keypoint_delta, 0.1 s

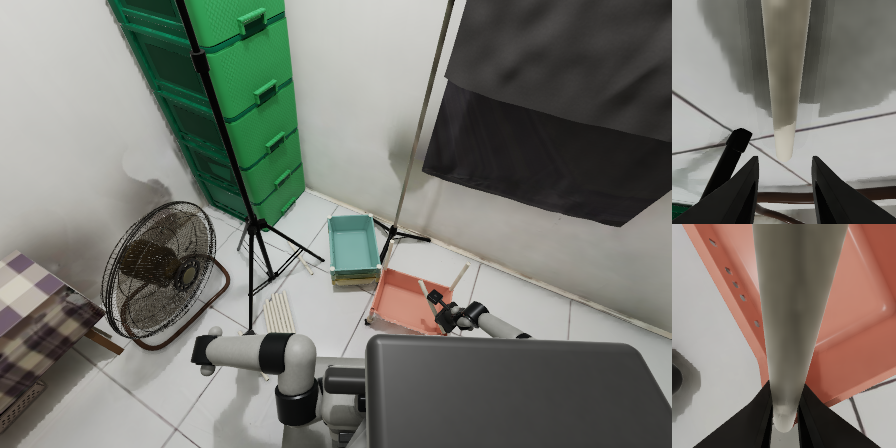R 394 1131 429, -21 95 24, 76 0 65, 15. L -382 1299 401, -32 86 39, -78 -1 -62, 33. Camera 1346, 0 78 62, 100 0 0

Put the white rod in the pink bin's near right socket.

R507503492511501509489501491 L497522506497501495504501500
